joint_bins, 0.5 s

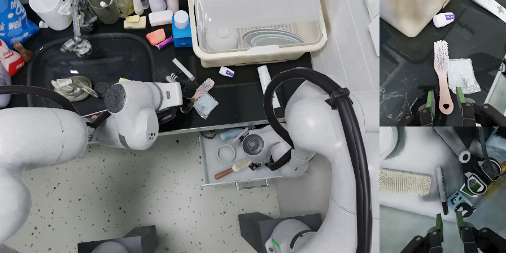R joints -1 57 0 -132 -100 161 63, 291 -313 -218, -9 -33 -94, 64 -74 20, 26. L joints 25 38 -49 -136 0 184 36, 515 -9 61, 21 -52 -83, -75 -63 20, 40. Camera 225 14 990, 20 -2 -98, -11 -99 0

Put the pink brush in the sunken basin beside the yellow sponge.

128 128 128 128 128 128 128 76 104 146 146 143 128 138 130 117
